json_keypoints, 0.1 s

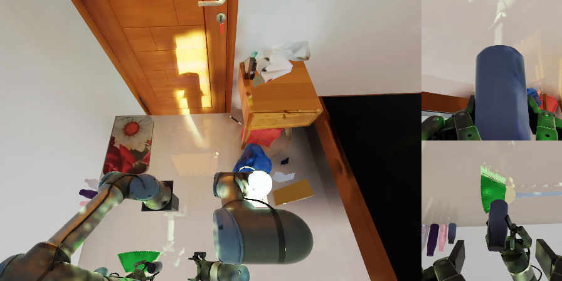R -345 79 380, 0 72 -69, -100 2 1, 76. L -353 285 248, 37 -72 -59, 87 49 -6, 54. Camera -196 -46 1429, 46 0 -89, -4 -100 -2
{"right": {"points": [-345.6, -7.2, 463.4, -297.3, 78.2, 379.5, -392.9, 80.0, 380.7]}, "left": {"points": [-396.7, 371.4, 319.4, -320.8, 303.5, 245.9, -384.6, 267.2, 250.5]}}

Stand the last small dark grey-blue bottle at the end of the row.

{"right": {"points": [-345.5, -12.9, 469.1, -297.5, 72.5, 384.9, -393.1, 74.2, 386.4]}, "left": {"points": [-383.3, 424.8, 338.7, -313.5, 367.8, 257.7, -337.9, 344.2, 260.4]}}
